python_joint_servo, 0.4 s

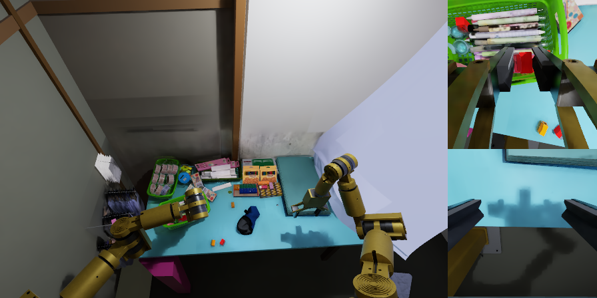R joints -47 42 86 -100 57 135 28, 436 -451 151, 3 1 -100, 2 -100 -1, 91. L joints 10 105 -12 -49 -52 97 -88, 528 74 125, 35 9 -93, 22 -98 -1, 21. Camera -41 -56 1217, 65 -2 -76, -5 -100 -1
right.servo_j([-0.816, 0.725, 1.501, -1.751, 0.998, 2.356, 0.493])
right.gripper.move(0.091)
left.servo_j([0.173, 1.839, -0.218, -0.855, -0.900, 1.686, -1.540])
left.gripper.move(0.021)

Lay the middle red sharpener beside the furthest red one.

left.servo_j([0.124, 1.828, -0.170, -0.868, -0.979, 1.680, -1.552])
left.gripper.move(0.018)
